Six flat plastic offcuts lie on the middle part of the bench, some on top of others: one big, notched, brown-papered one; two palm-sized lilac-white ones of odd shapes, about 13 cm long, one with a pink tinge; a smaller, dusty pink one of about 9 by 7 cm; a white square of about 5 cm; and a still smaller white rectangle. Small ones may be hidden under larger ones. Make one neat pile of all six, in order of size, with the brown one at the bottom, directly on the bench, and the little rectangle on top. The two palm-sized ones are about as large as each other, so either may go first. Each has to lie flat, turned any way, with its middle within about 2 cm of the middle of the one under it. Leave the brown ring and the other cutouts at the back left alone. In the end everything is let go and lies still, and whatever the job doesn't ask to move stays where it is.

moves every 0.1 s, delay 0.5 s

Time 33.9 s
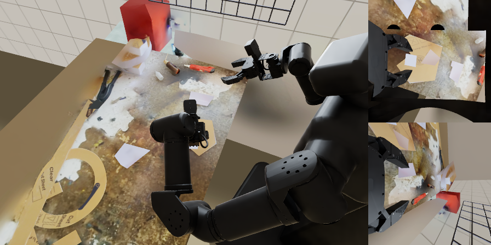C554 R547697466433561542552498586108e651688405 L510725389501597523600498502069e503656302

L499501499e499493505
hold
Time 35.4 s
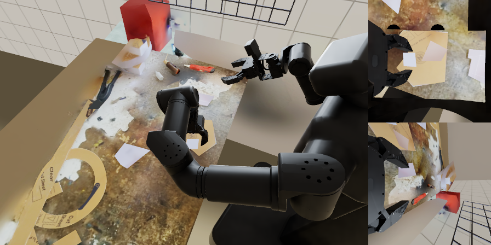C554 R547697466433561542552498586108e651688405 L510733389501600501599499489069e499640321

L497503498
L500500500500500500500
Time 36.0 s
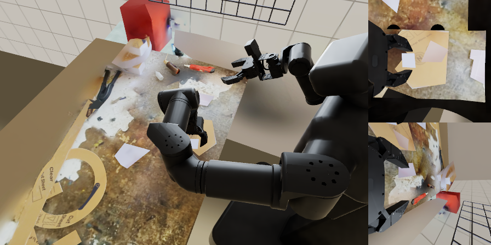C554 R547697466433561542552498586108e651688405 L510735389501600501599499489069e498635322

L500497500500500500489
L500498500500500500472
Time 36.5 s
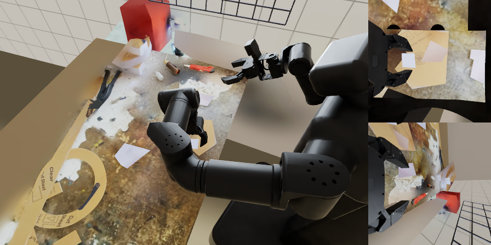C554 R547697466433561542552498586108e651688405 L510735390501600501599499490067e498635323

L501501499499501500486
L501501499500500500486
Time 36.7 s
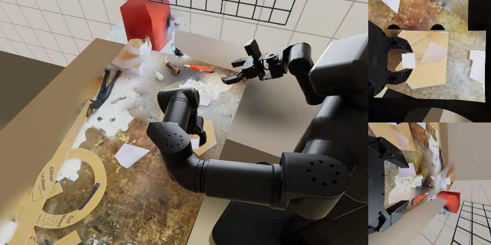C554 R547697466433561542552498586108e651688405 L510734390501600501599499490055e498634323

hold
hold
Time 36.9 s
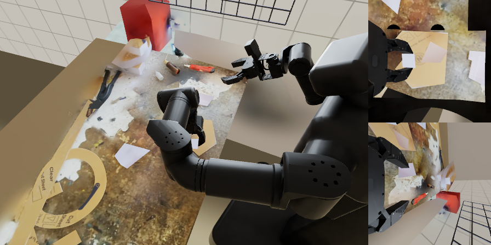C554 R547697466433561542552498586108e651688405 L510734390501600502599499490053e498632323

hold
hold
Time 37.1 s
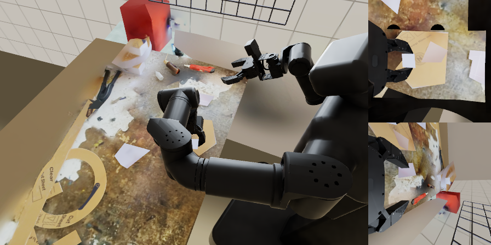C554 R547697466433561542552498586108e651688405 L510734390501600501599499490053e498632323

L501494500499498500490
L501487501499496501490
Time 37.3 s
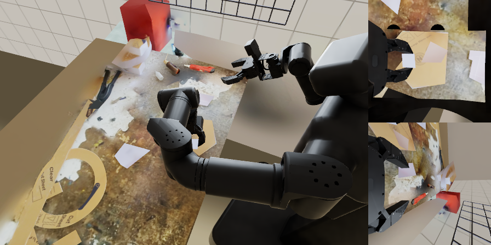C554 R547697466433561542552498586108e651688405 L510734390501600501599499490053e498632323

L497484509500487501490
L495484515501479500490
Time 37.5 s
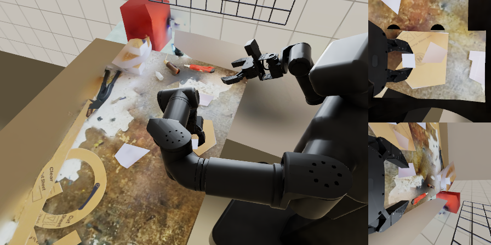C554 R547697466433561542552498586108e651688405 L510734390501600501599499490053e498632323

L491490522501474501490e502496507
L491495525500471501490e503499509
L490498525499470501490
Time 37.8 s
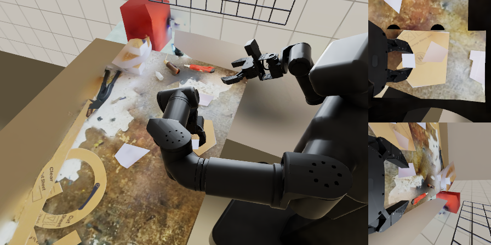C554 R547697466433561542552498586108e651688405 L511732389501600500600499493053e498631323

L491501525500470501490
L493503524500470501490
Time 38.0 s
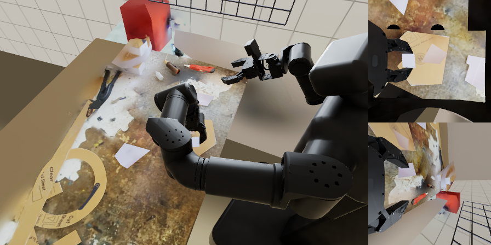C554 R547697466433561542552498586108e651688405 L511729392501600501600499508053e498631323

L495503524500470500490
L496505523500473500490
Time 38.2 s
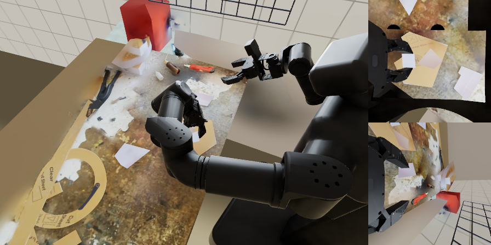C554 R547697466433561542552498586108e651688405 L510727397501600501596499529053e498631325

L497507520500477500490
L499509512500484500490
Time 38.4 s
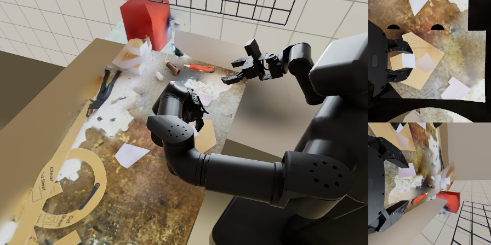C554 R547697466433561542552498586108e651688405 L508727403500600501586499550053e499632326

L500510506500489500490e505514501
L500509503500495500490e504512500
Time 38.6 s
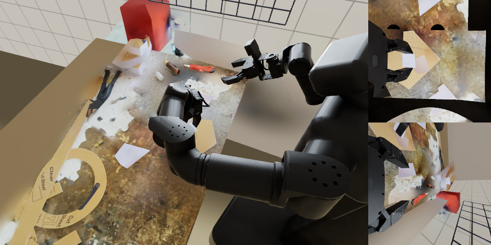C554 R547697466433561542552498586108e651688405 L506728408500600501573500569053e500634328

L502508502
L500503502
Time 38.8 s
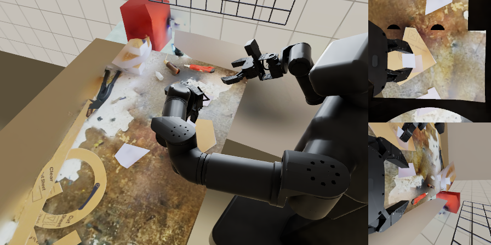C554 R547697466433561542552498586108e651688405 L505729412499600501559500580053e501636329

hold
hold
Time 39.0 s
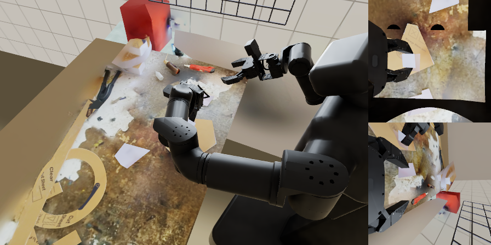C554 R547697466433561542552498586108e651688405 L505731413499600500553500585053e502639330

hold
hold
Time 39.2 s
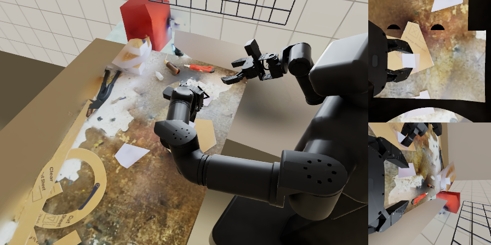C554 R547697466433561542552498586108e651688405 L505733413499600500552500586053e503641330

hold
hold
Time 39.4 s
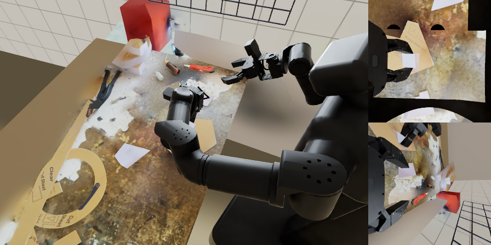C554 R547697466433561542552498586108e651688405 L505733413499600500552500586053e503641330

L500499500500500500514
L500499500500500500514
L500498500500500500511
L500498500500500500505
L500498501500500500518
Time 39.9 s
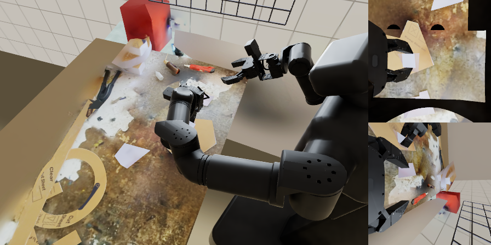C554 R547697466433561542552498586108e651688405 L505733413499600501552500585053e503641330

L501498501500500500517
L501500502500500500513
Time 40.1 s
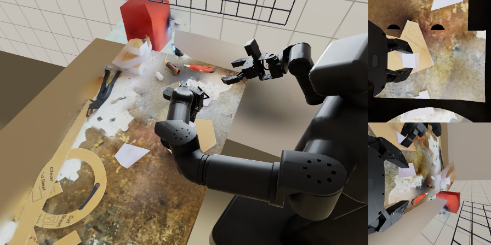C554 R547697466433561542552498586108e651688405 L505733413499600501552500585061e503641330

L502502503500500500505
L501502502
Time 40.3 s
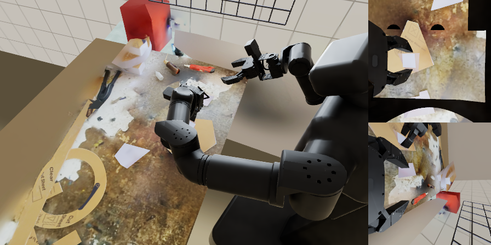C554 R547697466433561542552498586108e651688405 L506733414499600501552500585065e503641330

hold
L500502499
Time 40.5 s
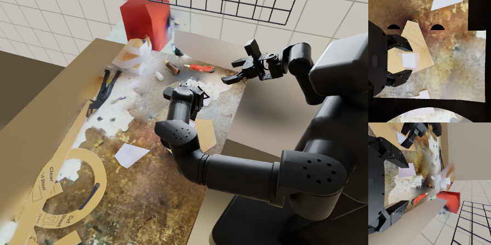C554 R547697466433561542552498586108e651688405 L506733414499600501552500585077e503641330

L501502499
L501501498
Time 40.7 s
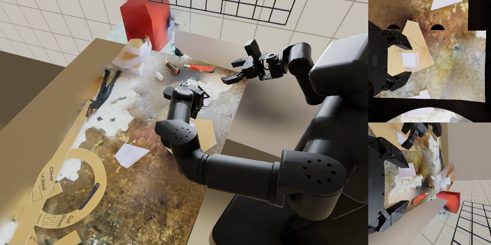C554 R547697466433561542552498586108e651688405 L506733415499600501552500585082e504641331

L500501498
L500501498
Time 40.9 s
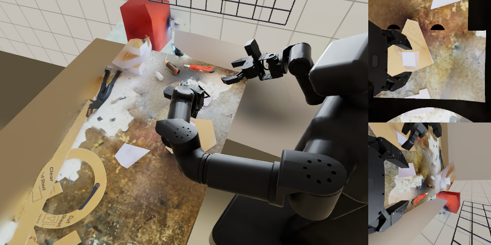C554 R547697466433561542552498586108e651688405 L506733415499600501552500585082e504641331

L499501498
L499501498
L500501499
hold
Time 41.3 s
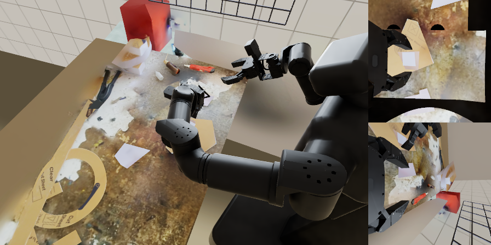C554 R547697466433561542552498586108e651688405 L506733415499600501552500585082e504641331

L500501499
L500501498
L500501498
L499501499
L499501499
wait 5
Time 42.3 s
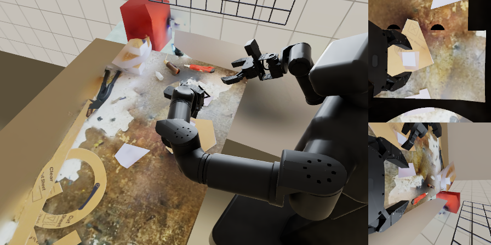C554 R547697466433561542552498586108e651688405 L506733415499600501552500585082e504641331

L501504499
L501507500
L500507500
L499505500
L499505500
L500505500
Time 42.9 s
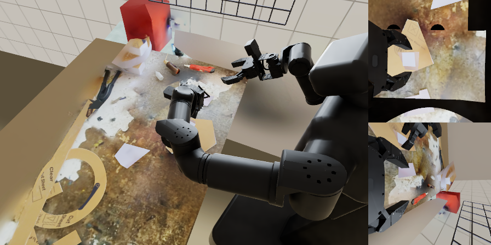C554 R547697466433561542552498586108e651688405 L506733415499600501552500585082e504641331

L500504500
L500504500
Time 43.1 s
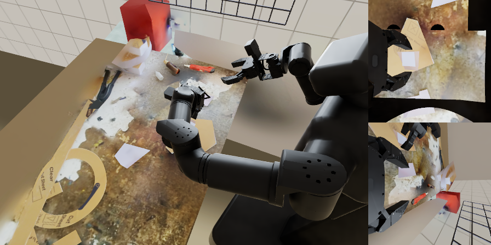C554 R547697466433561542552498586108e651688405 L506735415499600501552500585082e504642331

L500500500
hold
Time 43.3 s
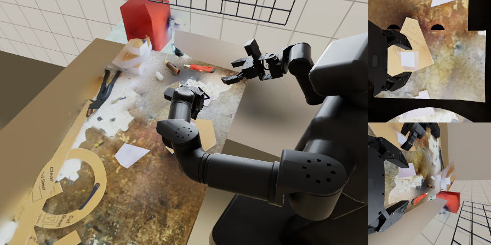C554 R547697466433561542552498586108e651688405 L506736415499600501552500585082e504642332

hold
hold
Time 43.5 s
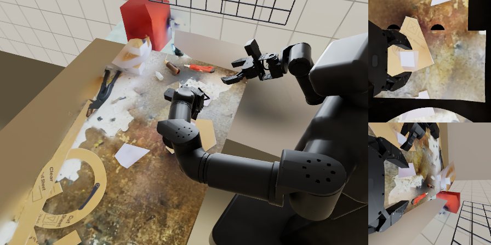C554 R547697466433561542552498586108e651688405 L506736415499600501552500585082e505642332

L499499500500500500493
L499498500500500500493
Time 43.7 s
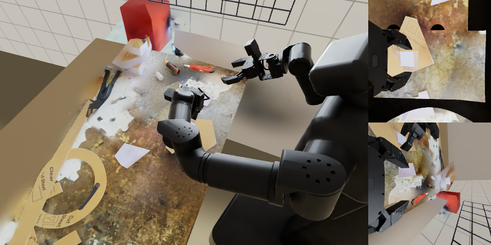C554 R547697466433561542552498586108e651688405 L506736415499600501552500585083e505642332

L499498500500500500474
L499498499500500500477
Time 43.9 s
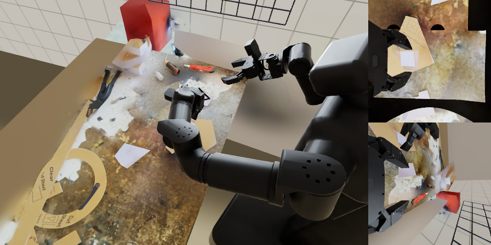C554 R547697466433561542552498586108e651688405 L506736415499600501552500585083e505642332

L499498498500500500483
L499498499500500500485
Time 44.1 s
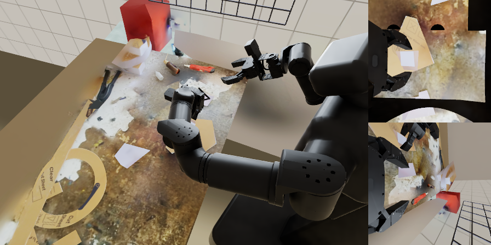C554 R547697466433561542552498586108e651688405 L506736415499600501552500585081e505642332

L499499500500500500485
L499499501500500500485
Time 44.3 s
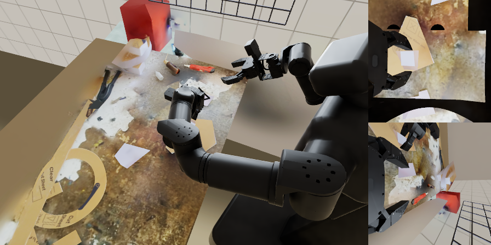C554 R547697466433561542552498586108e651688405 L507736415499600501552499585073e505642332

hold
hold
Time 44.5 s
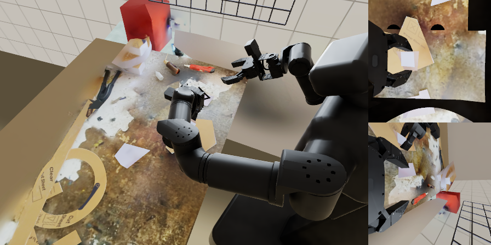C554 R547697466433561542552498586108e651688405 L506735415499600501552500585071e504642332

hold
hold
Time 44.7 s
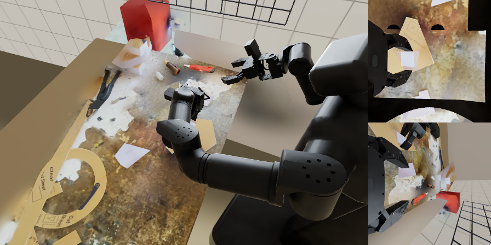C554 R547697466433561542552498586108e651688405 L506735415499600501552500585071e504642331

hold
hold
hold
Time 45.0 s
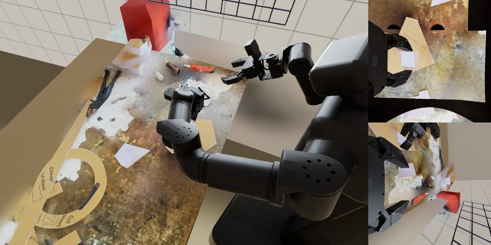C554 R547697466433561542552498586108e651688405 L506735415499600501552500585071e504642332

L498492498500498500490
L495485496
L478484489501492500490
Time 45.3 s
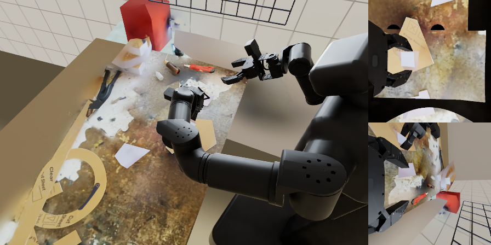C554 R547697466433561542552498586108e651688405 L506735415499600501552500585071e504642331

L464487481501486500490
R495504498498499497500e496497513 L452492472500482500490
R489509496497498495500e485497519 L450494471501481500490
R481514497496497491500 L446497469501480501490
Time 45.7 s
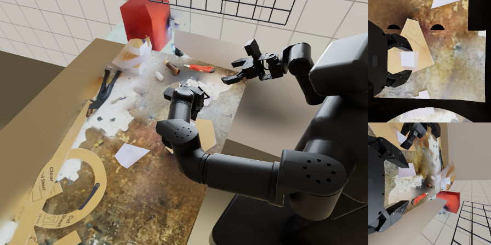C554 R547697466433561542552498586108e651688405 L505733414499600500551500586071e503641330

R472521490493495487500 L447498469500480500490
R466523490491494484493e459474559 L448500469500480500490e497506479
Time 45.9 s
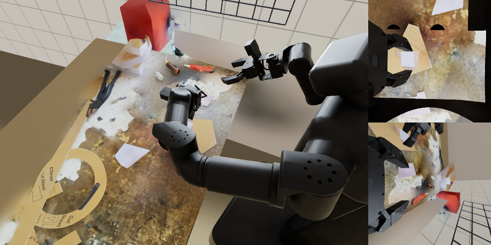C554 R547697466433561542552498586108e650687406 L498730410499600501542500591071e501640325

R467530493490494479493e452466560 L445501468500479500490e499508482
R468534493489493476493e443461552 L447503467500479499490
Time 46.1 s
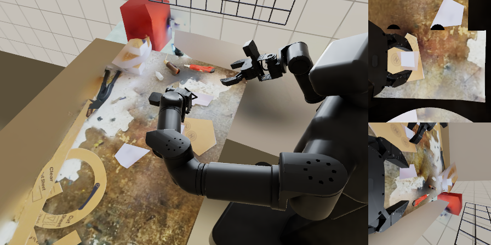C554 R545699465435565540551498586108e647687409 L488729404499600501529499596071e498639319

R471532495490493477500 L446502467500479500490
R477530497491494479486 L451505470500481500490
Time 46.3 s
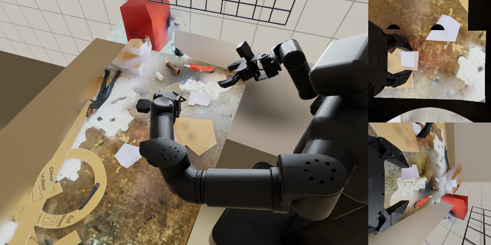C554 R540704462439572534547499588108e641685416 L477728397499600501516499599071e497639314

R480529494491494479487 L456507473500483500490
R486525497493494481490 L471511482500488500490
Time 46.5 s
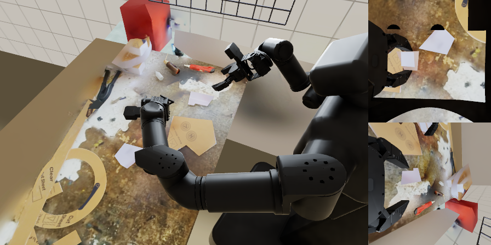C554 R534710459449582526544499590104e632679426 L466728391499600501501499600071e496640311

R490520500496495483500 L483514489500493500490e505512507
R495513502498496487500 L494513495e505512505
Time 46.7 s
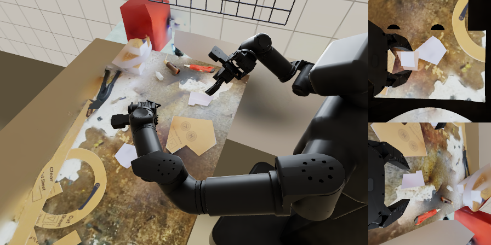C554 R529718458463591516539499592101e620671434 L455729384499600500487499599071e496640309

R496507501499497491500e469463497 L500510498
R498502504500499496500e485478500 L500505500
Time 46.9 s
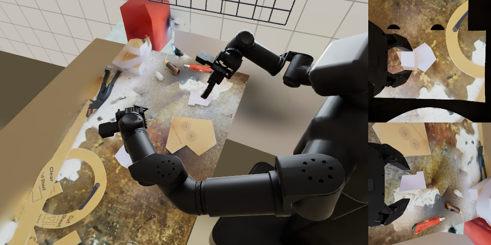C554 R525725456477597507535501594092e609662438 L445730379499600500474499597071e496640310

R501499508502500498500 L501502500
R501500502 L500501499
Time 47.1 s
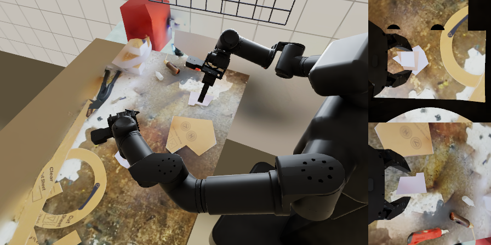C554 R523730455488599502531502595088e599653439 L441732377498600500470499595071e497642311

hold
L500502498
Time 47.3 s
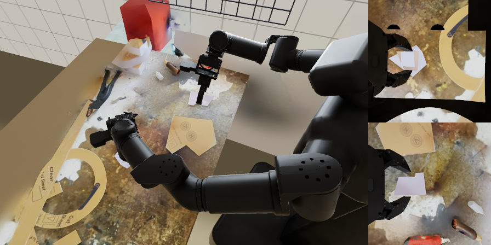C554 R522732454494600499529503596088e593646439 L441734376499600500468499595071e498643313

L500501499
hold
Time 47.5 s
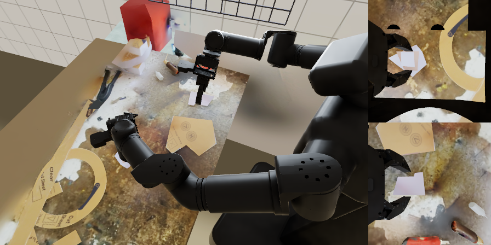C554 R522732455496600500529501596088e591643439 L441734376499600500469499595071e498643313

hold
hold
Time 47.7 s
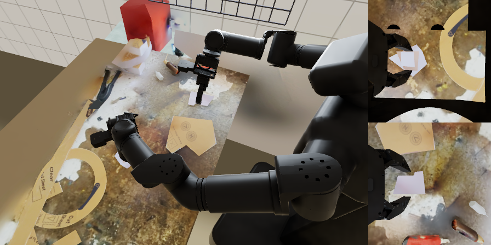C554 R522732456496600501530500596088e591643439 L441734376499600500469499595071e498644313

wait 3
R500503501
R500506502
R502507503
R502507503
R502507503
R503508503e501494505
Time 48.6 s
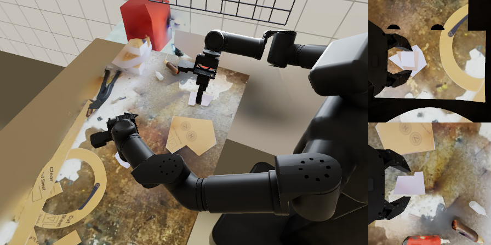C554 R522732455496600500529501596088e591643439 L441734376499600500468499595071e498644313

R502508503e501493505
R505506511503500499500
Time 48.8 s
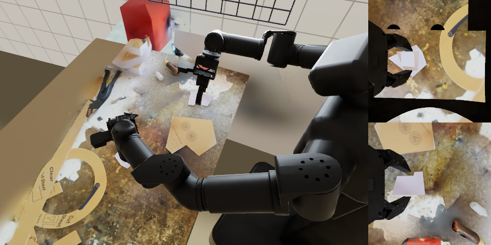C554 R522734456496600500529501596088e591644439 L441734376499600500468499595071e498644313

R503503506
R502503503
